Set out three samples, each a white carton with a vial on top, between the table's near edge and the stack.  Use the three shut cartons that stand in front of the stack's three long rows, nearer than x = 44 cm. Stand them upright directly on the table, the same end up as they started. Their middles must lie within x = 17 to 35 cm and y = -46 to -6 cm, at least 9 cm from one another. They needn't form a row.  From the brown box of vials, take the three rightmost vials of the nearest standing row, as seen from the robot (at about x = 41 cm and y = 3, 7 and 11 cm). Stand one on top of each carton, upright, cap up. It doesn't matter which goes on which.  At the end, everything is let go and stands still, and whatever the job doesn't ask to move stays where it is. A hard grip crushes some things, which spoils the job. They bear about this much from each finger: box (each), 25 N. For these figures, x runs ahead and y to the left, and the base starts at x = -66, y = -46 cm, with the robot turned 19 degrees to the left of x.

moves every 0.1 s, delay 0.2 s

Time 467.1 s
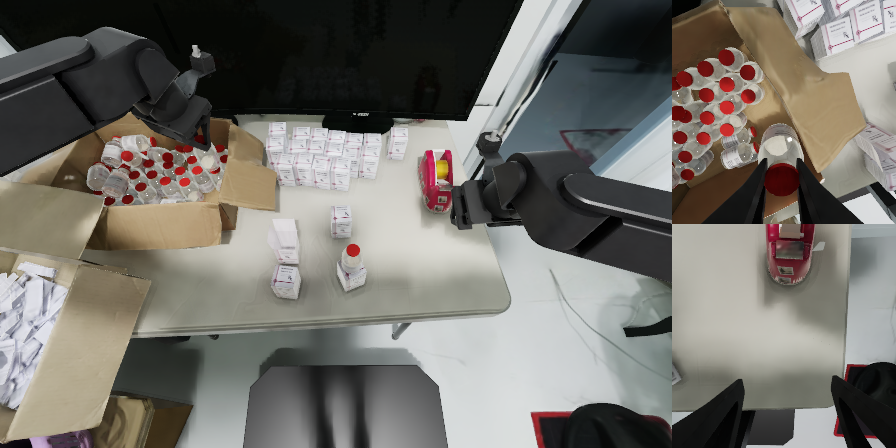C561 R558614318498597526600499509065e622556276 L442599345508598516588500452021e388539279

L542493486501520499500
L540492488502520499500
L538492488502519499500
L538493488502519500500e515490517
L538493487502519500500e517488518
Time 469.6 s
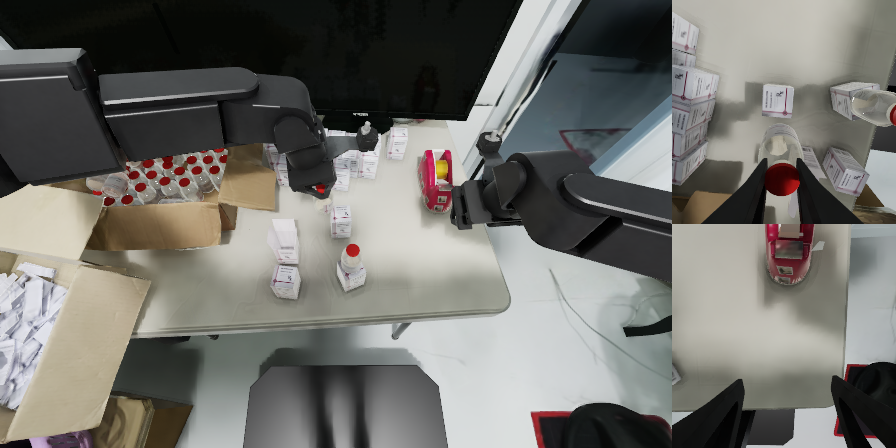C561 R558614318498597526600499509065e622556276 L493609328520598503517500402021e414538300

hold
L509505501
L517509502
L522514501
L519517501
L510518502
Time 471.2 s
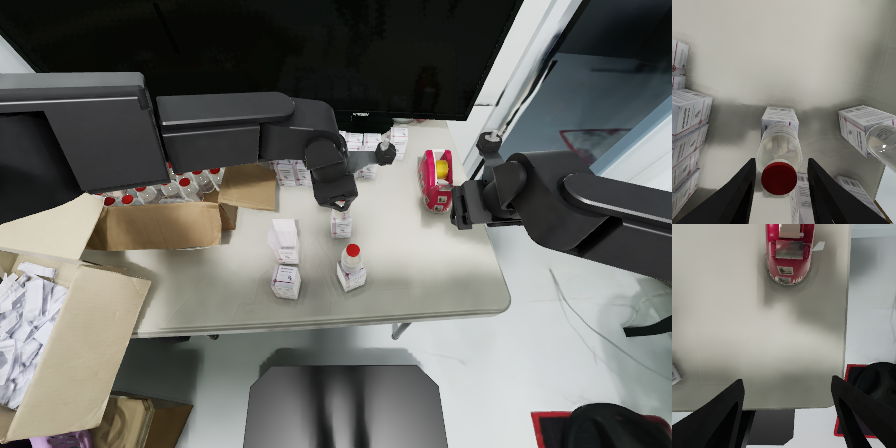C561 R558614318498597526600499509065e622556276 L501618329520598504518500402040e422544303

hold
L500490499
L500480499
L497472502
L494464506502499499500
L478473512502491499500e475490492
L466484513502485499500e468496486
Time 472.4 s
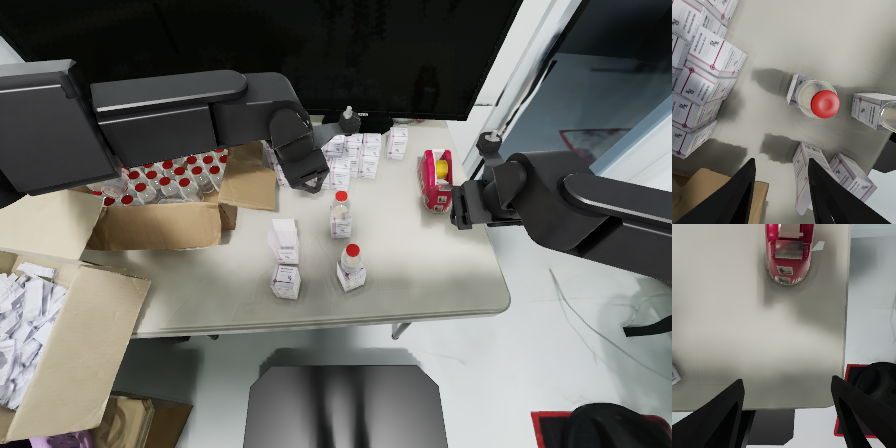C561 R558614318498597526600499509065e622556276 L484610334518598508543500410040e408540297

L462498507500484499500
L462498507500485499500
L463497508500485499500
L461498508500484499500
L461498509500484499500
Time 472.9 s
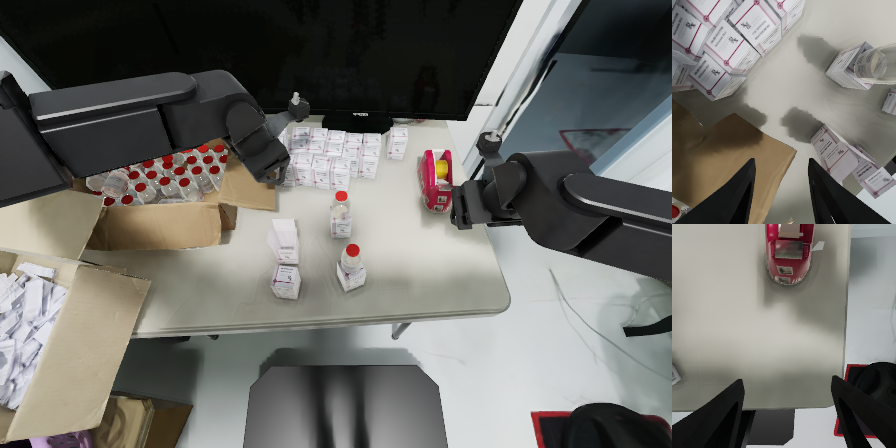C561 R558614318498597526600499509065e622556276 L466610339514598513566500425040e398540289

L459499509500484500500
L458499510500483500500
L457499512500482500500e484503482
L455500512500483500500e485503482
L456500512500483500500
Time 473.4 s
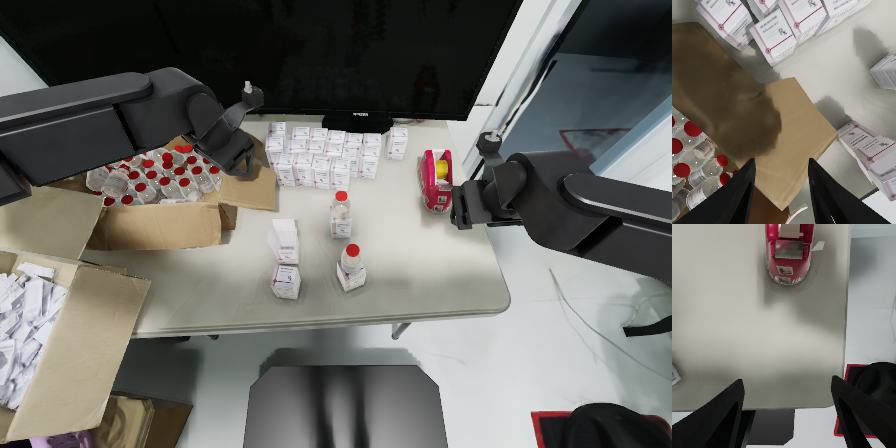C561 R558614318498597526600499509065e622556276 L450610343512598517583500444040e391539283

L454499512500482501500
L455498512500482500500
L455499510500482500500
L454503510501480500500
L457505510501480500500
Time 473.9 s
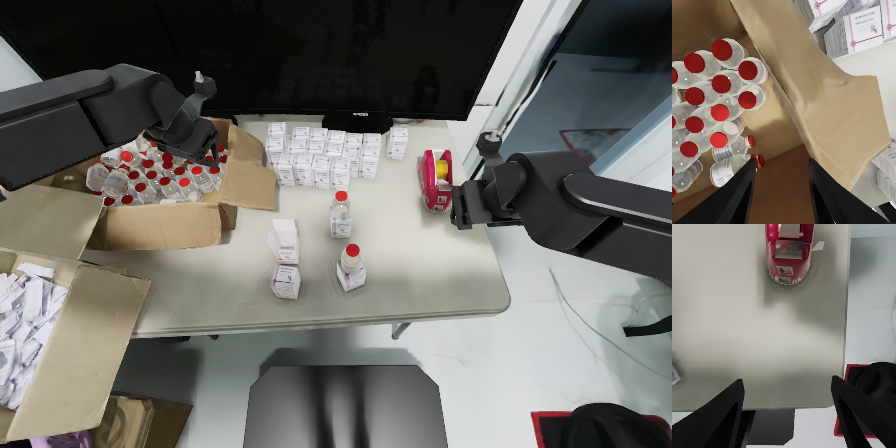C561 R558614318498597526600499509065e622556276 L433611347506598519595500468040e387540278

L470504505499487500500
L479508503500493500500
L482512504500495500500e499509495
L482516501499495500500e500511495
L484514503500496500500
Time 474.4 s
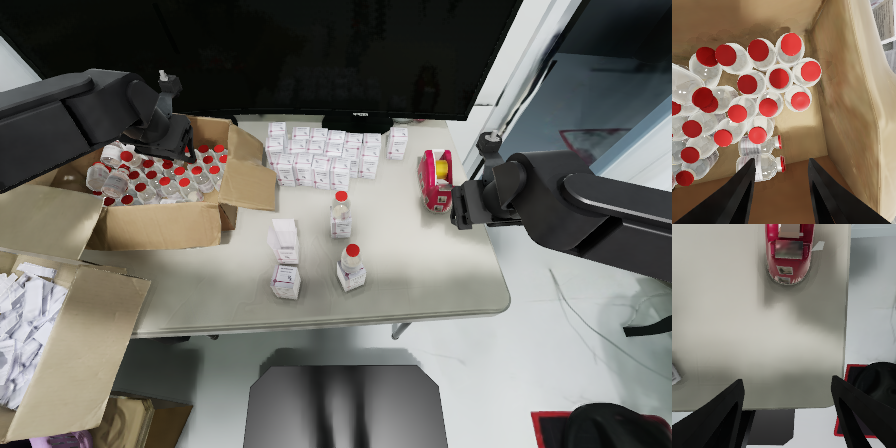C561 R558614318498597526600499509065e622556276 L421615350503598521599500486040e386541276

L492508504
L495505504501498500500
L495505503
L498506502
L498506502
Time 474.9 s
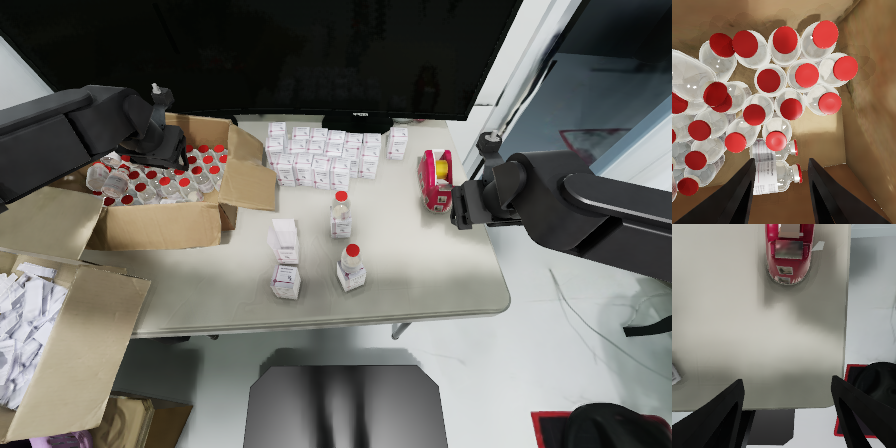C561 R558614318498597526600499509065e622556276 L416621350501598520599501490040e386544275

L499506502
L499506501
L499503501
hold
L499499502
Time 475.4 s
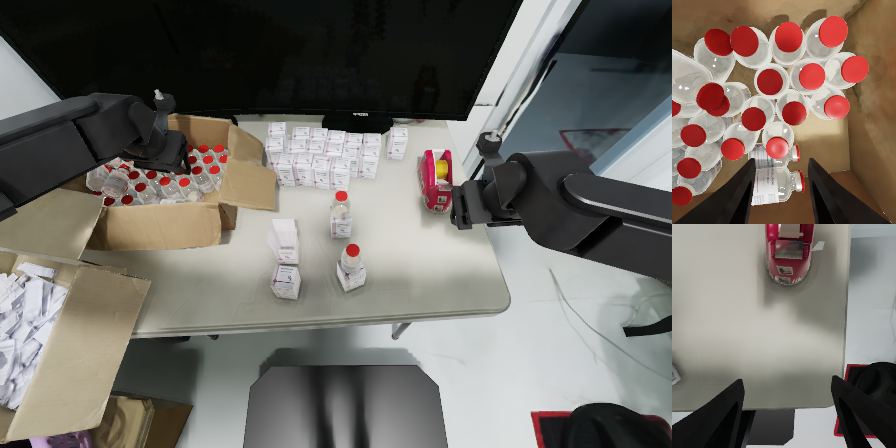C561 R558614318498597526600499509065e622556276 L416624351502598520600500490040e387546275

L499498502
L499499501
L499498501
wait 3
L498507500
L497516499500499500500
L497523498
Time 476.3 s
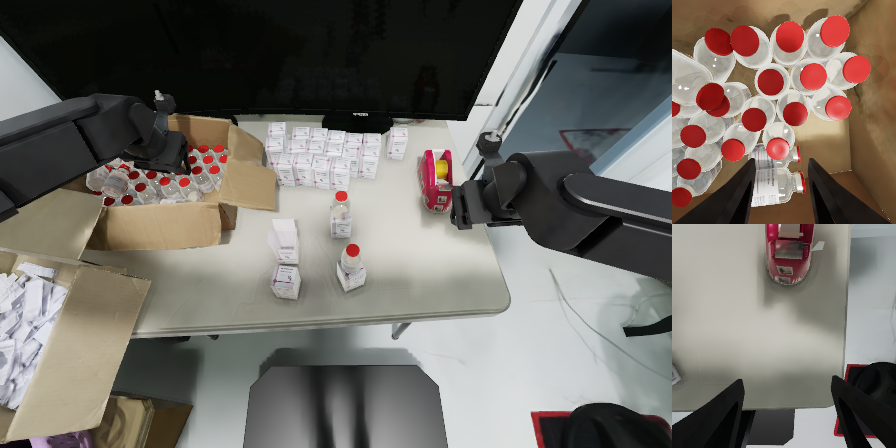C561 R558614318498597526600499509065e622556276 L416624351502598521599500490040e388547275

L499525496
L499522498
L498520498
L499515497
L500509497
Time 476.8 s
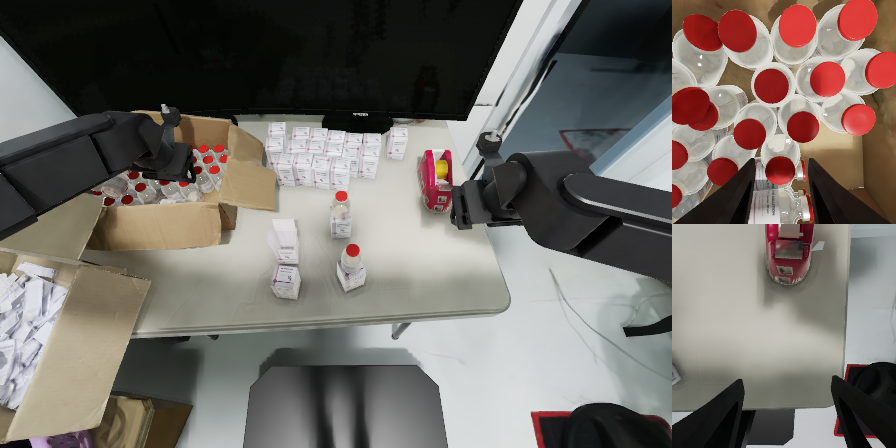C561 R558614318498597526600499509065e622556276 L415633351502598521600500491040e390550276

L500504498499500500495
L500503498499500500495
L501503498499500500492
L501503498499500500492
L501502498499500500492
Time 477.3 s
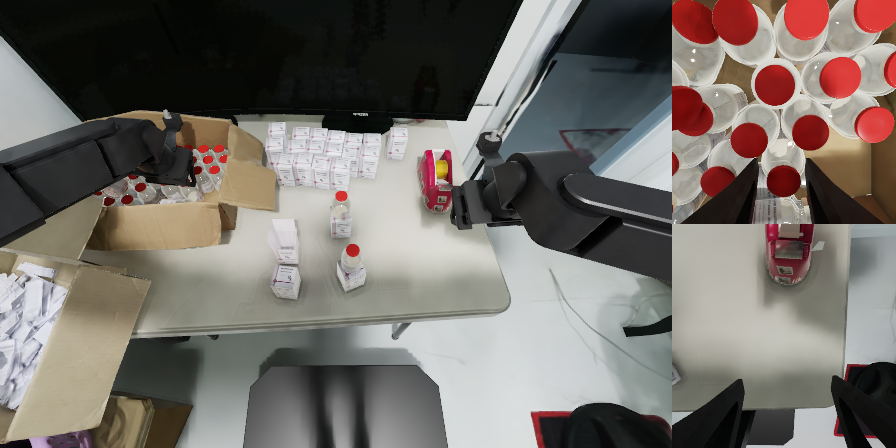C561 R558614318498597526600499509065e622556276 L415634351502598521600500492033e391551277

L500501498500500500492
L500501499500500500492
L501501499500500500492
L500500499500500500492
L500500499500501500495
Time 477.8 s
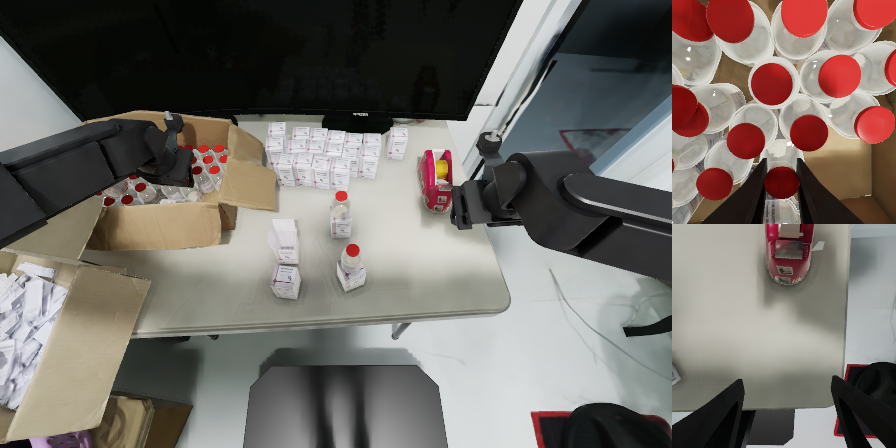C561 R558614318498597526600499509065e622556276 L415635351501598521600500491022e391551277

L500500499500501500495
L500492499500500500506
L500483499
L500475501
L498468503
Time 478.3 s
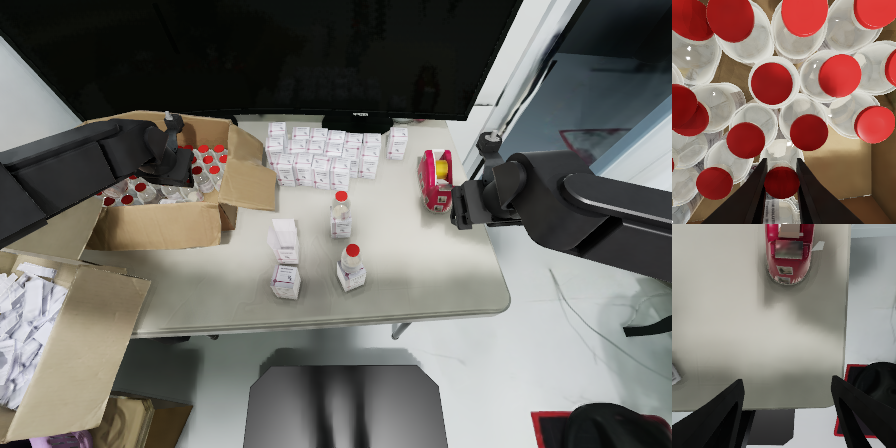C561 R558614318498597526600499509065e622556276 L416635350501598519600500492022e390550276

L496463506
L498462507
L499449508
L499436508503500499500e486479491
L501427509505500499500e485477490
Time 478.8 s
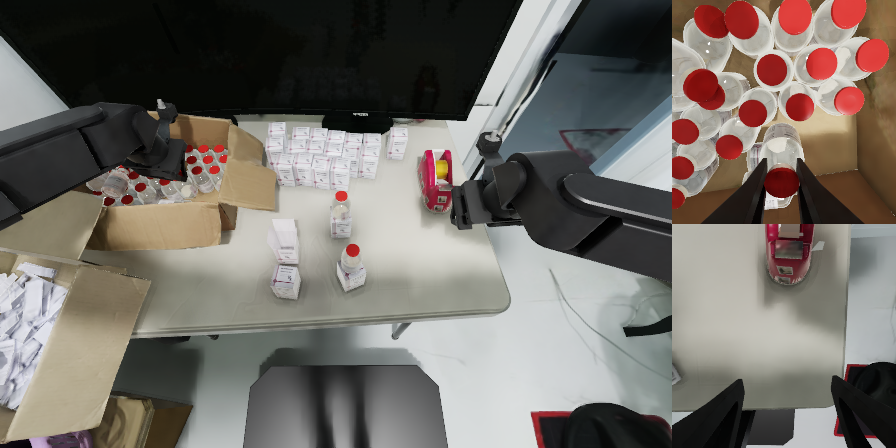C561 R558614318498597526600499509065e622556276 L415624348500599516600501491022e387545274

L502428508505500499500
L511447497504508499500
L516463490505514499500
L521481478503517499500
L523489475502518500500
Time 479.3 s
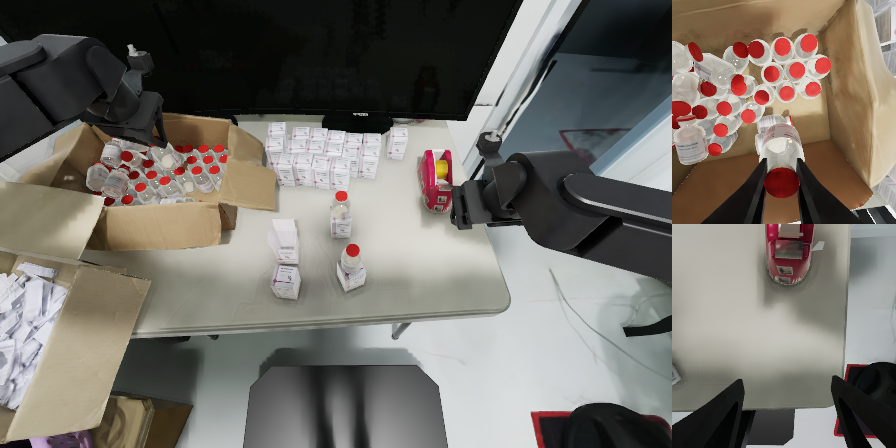C561 R558614318498597526600499509065e622556276 L419600347503598519599500484022e382538271

L525492473501518500500
L525496471501518500500
L523496471501518501500
L522496470501518501500e494490494
L524495471501518500500e495489496
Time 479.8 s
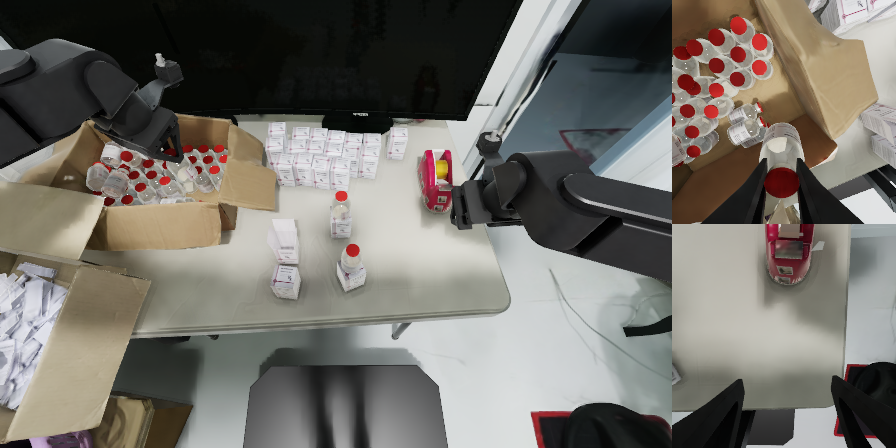C561 R558614318498597526600499509065e622556276 L432598335510598517589499454022e379536267

L523492472501518500500
L524488476503518500500
L523491475503518500500
L523491474502518500500
L522492474502518500500
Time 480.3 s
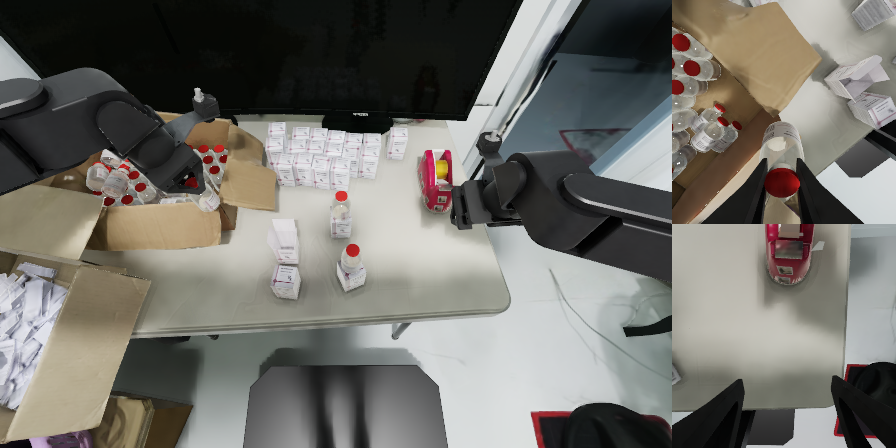C561 R558614318498597526600499509065e622556276 L445599320515598512570498429022e378535266

L524493474502518500500
L526493474502518500500
L528494473502519499500
L531494473502520499500
L529495473501520499500e509498515
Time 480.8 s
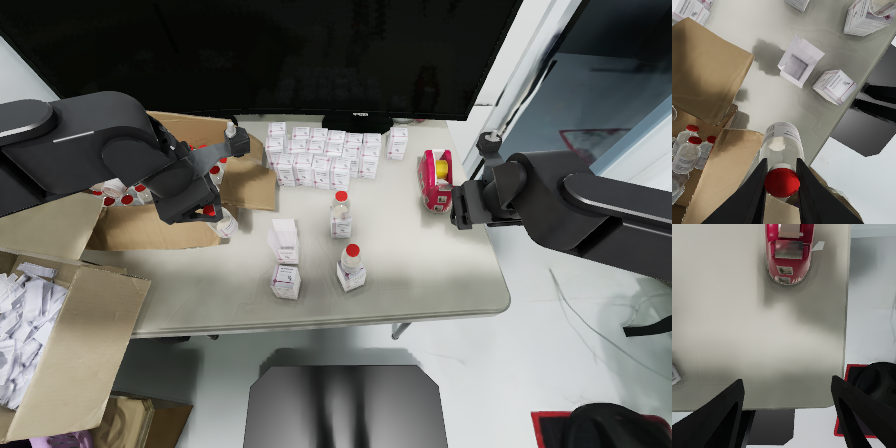C561 R558614318498597526600499509065e622556276 L456599307518598508547499412022e379535268

L528496475501519499500e510497516
L518494487502512499500
L513500494503507499500
L508508497503505499500
L509512495501505499500
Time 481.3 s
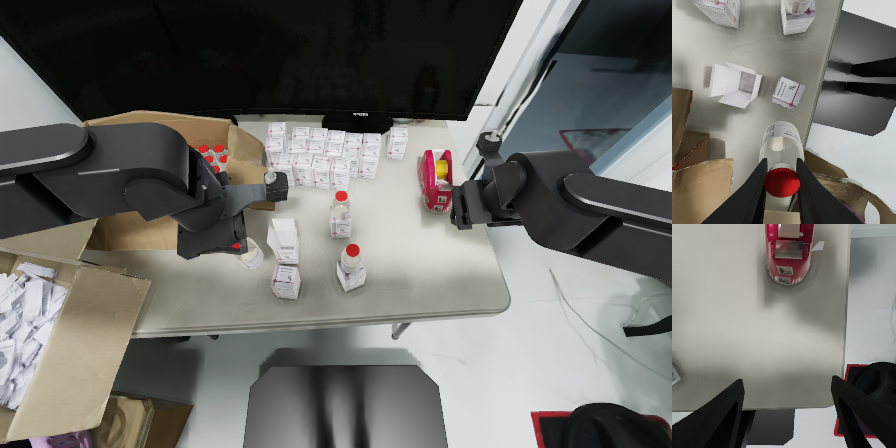C561 R558614318498597526600499509065e622556276 L465600297519598504525499403022e383537272

L506512495500504500500
L505509497
L503507500
L503507500501501500500e504498506
L503506502e504497506
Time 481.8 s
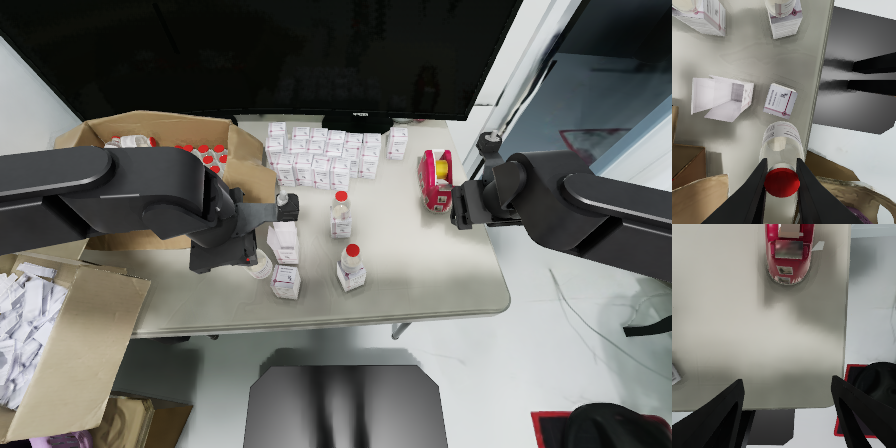C561 R558614318498597526600499509065e622556276 L468605294520598503518499402022e384539274

L501504504
L501501510
L500501509
L500500507
L501498507
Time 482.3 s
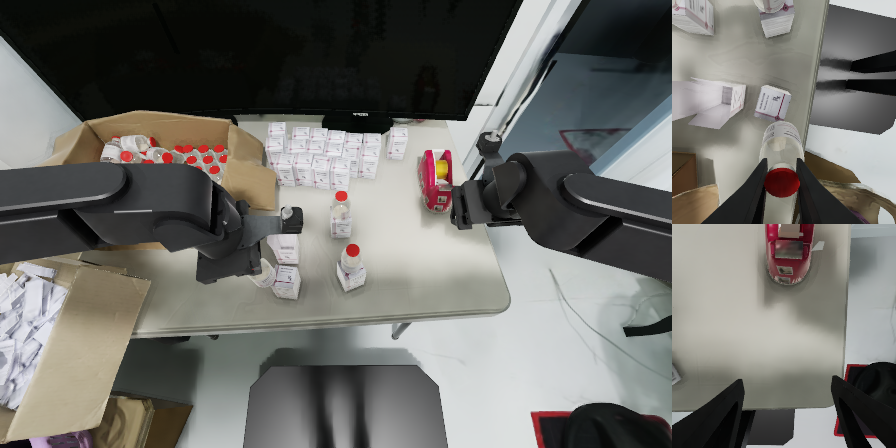C561 R558614318498597526600499509065e622556276 L469609293520598502518498402022e385540275

L501498506
L501498506
L500498504
L500498504
L500498503
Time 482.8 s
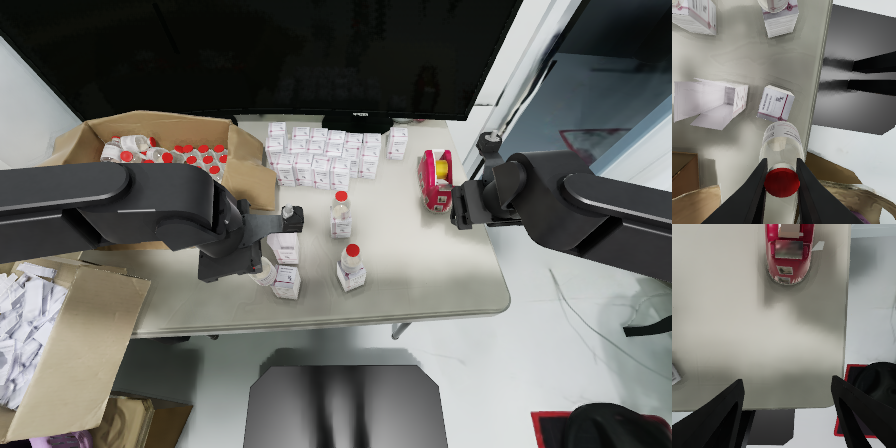C561 R558614318498597526600499509065e622556276 L469609294520598503518499402022e385540275

L500498503
L500498502
L500498502
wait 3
L508505502
L517509504
L519515502
L514518499
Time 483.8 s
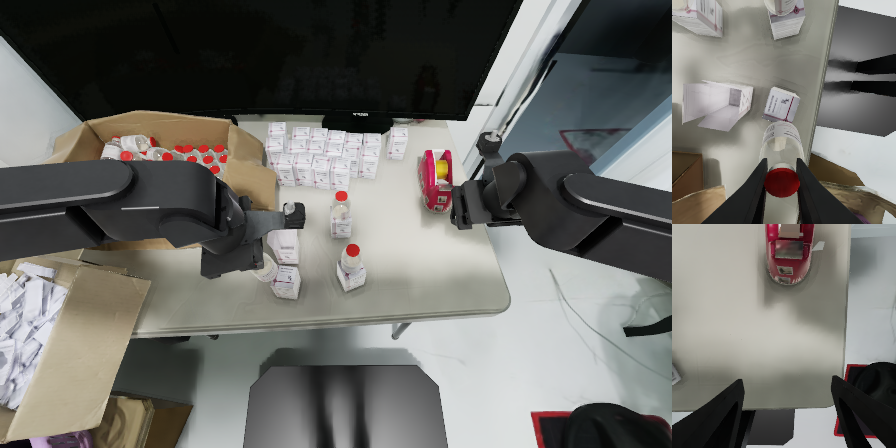C561 R558614318498597526600499509065e622556276 L472609296521598505519501402022e387541277

L504520495497500501500
L501518494497501501500
L498513495
L499510494
L499507493
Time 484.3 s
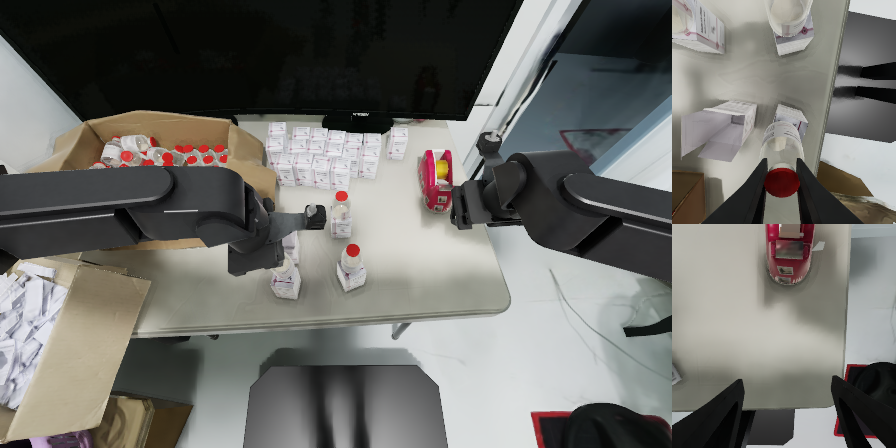C561 R558614318498597526600499509065e622556276 L475615298520598505518501402022e391545281

L500507492
L500506492498500500519
L500506492498500500519
L500505493498500500513
L500505493
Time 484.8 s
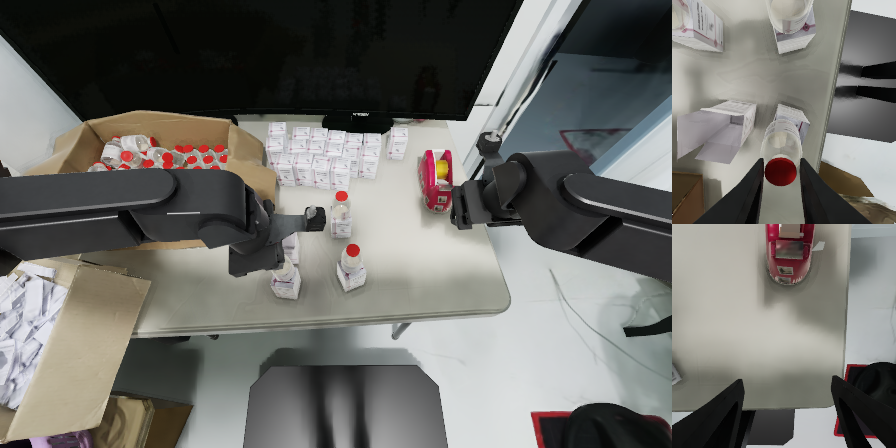C561 R558614318498597526600499509065e622556276 L475615298520598505517501402038e392546281

L500504494
L500502497
L500501498
L500491499
L500481499
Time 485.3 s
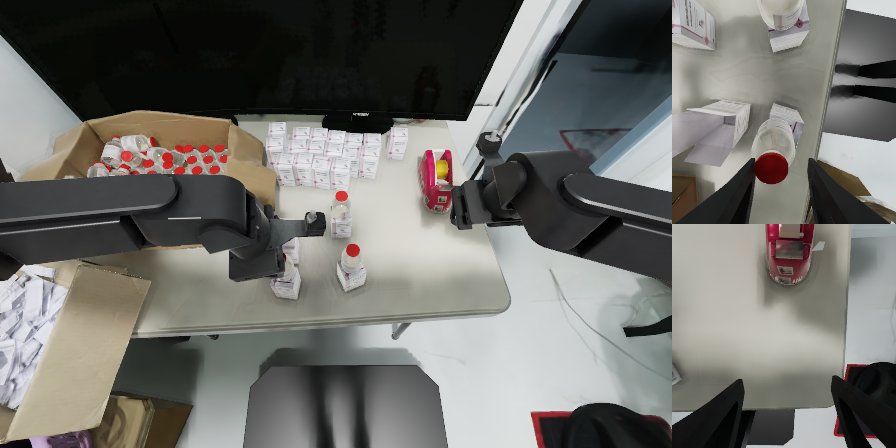C561 R558614318498597526600499509065e622556276 L475617296520598503517500402039e391545280

L494465499
L488451501
L476454503503500499509
L471464500503500499509
L478478499502499500507
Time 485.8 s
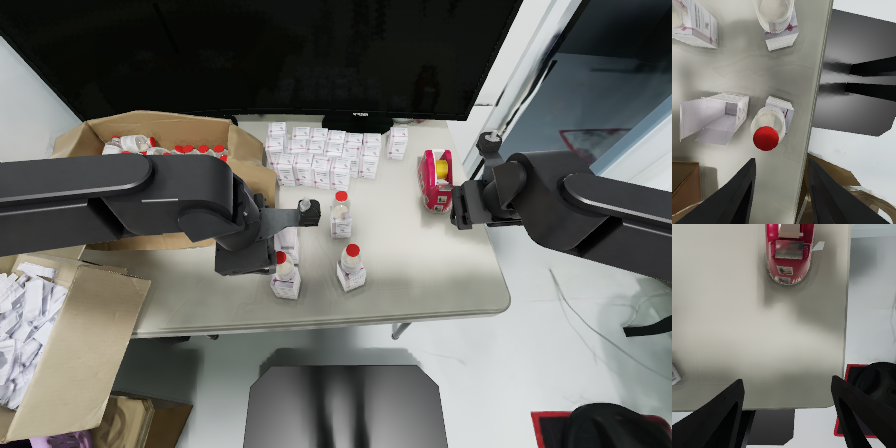C561 R558614318498597526600499509065e622556276 L471605295520598501517498402043e388541278

L488484500
L497489500
L499491501
L498492502
L498492502
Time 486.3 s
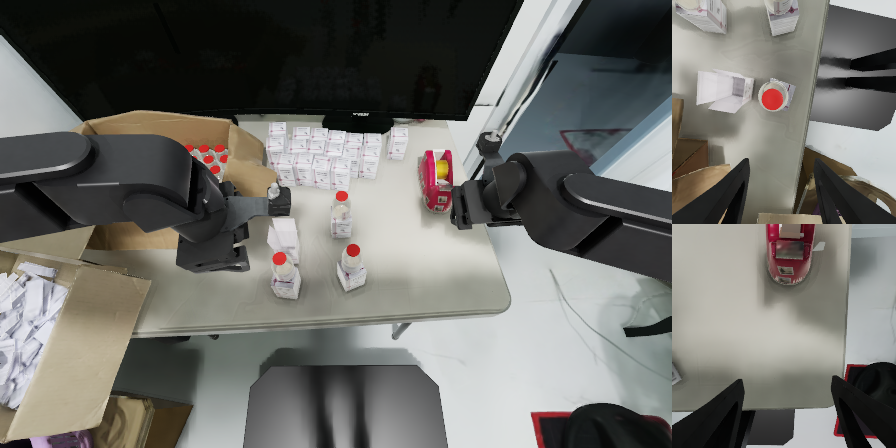C561 R558614318498597526600499509065e622556276 L466600294520598502518498402049e382535273

L498492502
L498493502
L498495501
L499497500
L500498500
L500499501
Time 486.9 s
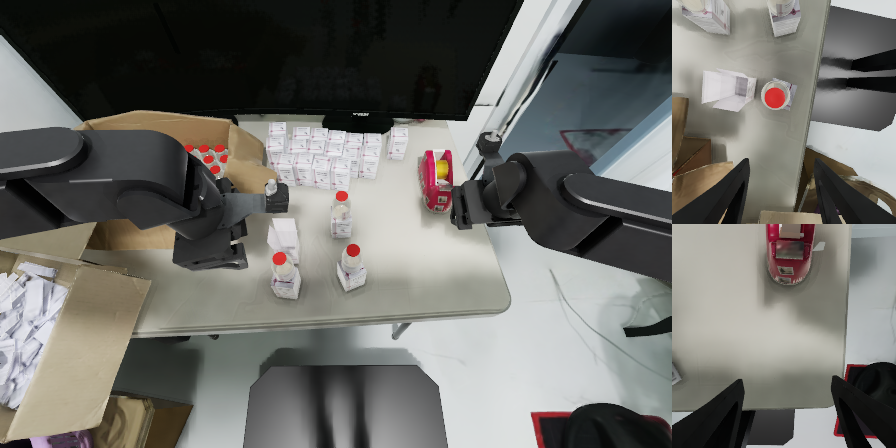C561 R558614318498597526600499509065e622556276 L466599294520598503518499402049e382534273

L500499500
hold
hold
hold
hold
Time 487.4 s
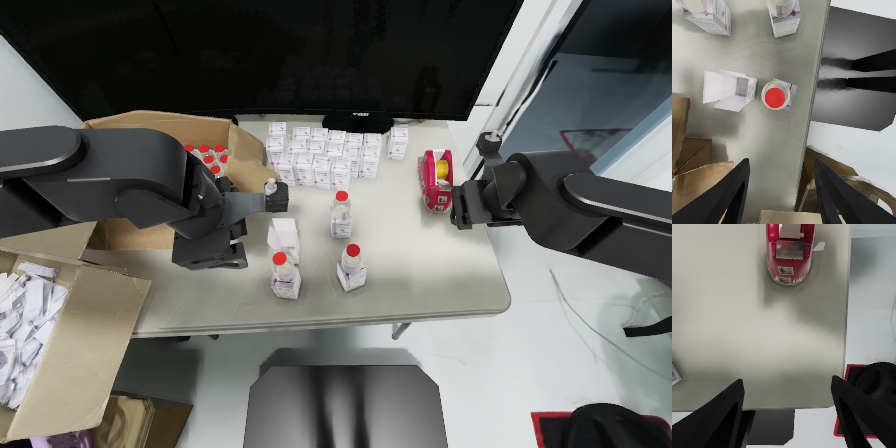C561 R558614318498597526600499509065e622556276 L466599294520598503518500402049e382534273

hold
hold
hold
hold
hold
